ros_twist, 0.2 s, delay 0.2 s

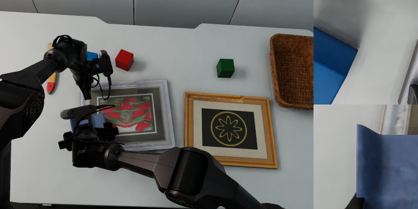R 272 158 47, 48 13 -87, 28 -96 1, 88. L 451 191 26, 7 2 -100, -96 -27 -7, 0. Camera 3 1 852, 42 -5 -91, 0 -100 6

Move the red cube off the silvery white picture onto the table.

right_twist: {linear: {x: 0.137, y: -0.273, z: 0.086}, angular: {x: -0.08, y: 0.08, z: -0.16}}
right_gripper: {position: 0.046}
left_twist: {linear: {x: 0.000, y: 0.000, z: 0.000}, angular: {x: 0.00, y: 0.00, z: 0.00}}
left_gripper: {position: 0.000}
